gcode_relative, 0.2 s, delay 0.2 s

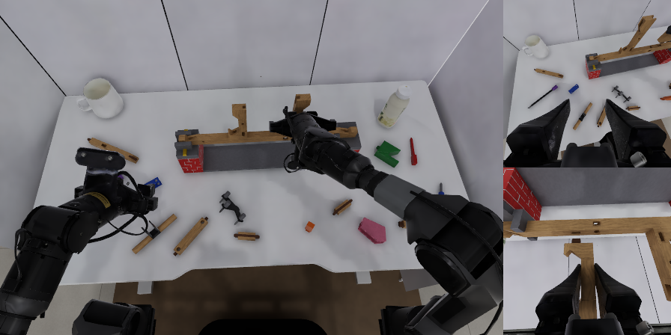R 442 -68 200, 78 6 -63, -6 100 3, 20. L 237 267 252, 61 -9 -79, -15 -99 0, 59. Camera -5 23 834, 44 2 -90, 1 -100 -2

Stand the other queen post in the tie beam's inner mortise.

T1 G91 G1 X-0.5 Y0.5 Z-0.6 A0.0 B0.0 C0.0 S0.0
T2 G91 G1 X0.0 Y0.0 Z0.0 A0.0 B0.0 C0.0 S60.2
